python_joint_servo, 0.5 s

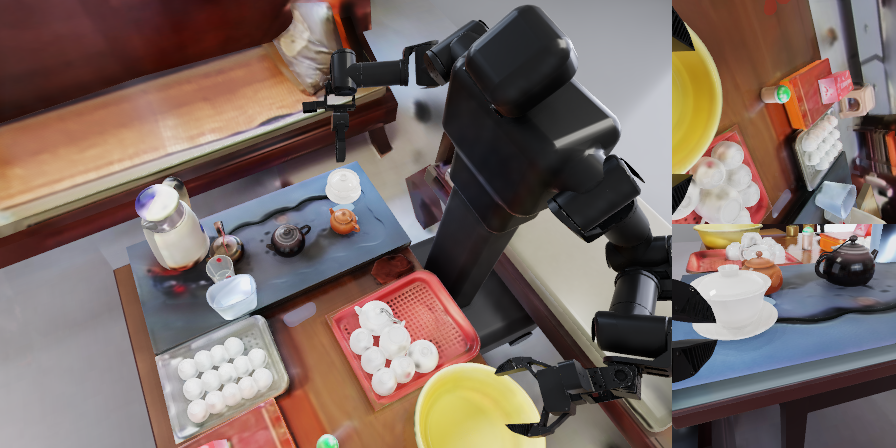R joints 23 -37 -31 -92 -16 80 86, 217 -421 108, 31 77 -56, -14 -54 -83, 14. L joints 38 9 58 -140 7 41 -69, 262 434 273, 76 -32 -57, -39 -92 -1, 94. Camera 636 484 1223, -22 -50 -83, -91 41 0
right.servo_j([0.394, -0.650, -0.549, -1.602, -0.283, 1.403, 1.494])
right.gripper.move(0.014)
left.servo_j([0.665, 0.162, 1.009, -2.450, 0.123, 0.712, -1.205])
left.gripper.move(0.094)

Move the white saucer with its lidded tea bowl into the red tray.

right.servo_j([0.354, -0.701, -0.478, -1.521, -0.361, 1.415, 1.464])
right.gripper.move(0.013)
